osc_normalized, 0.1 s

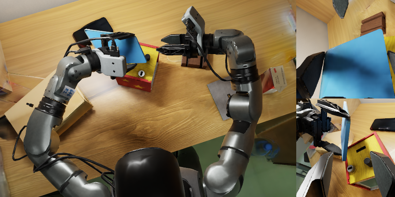R 368 -72 235, 25 92 -30, 68 -39 -62, 44. L 374 12 212, 29 -86 -42, -75 7 -66, 79. Camera 97 10 942, 19 -3 -98, -15 -99 0

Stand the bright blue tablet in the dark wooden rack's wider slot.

[0.000, 0.000, 0.000, 0.000, 0.000, 0.000, -0.06, -0.001, -0.014, 0.000, 0.000, -0.012, -0.011, 0.05]
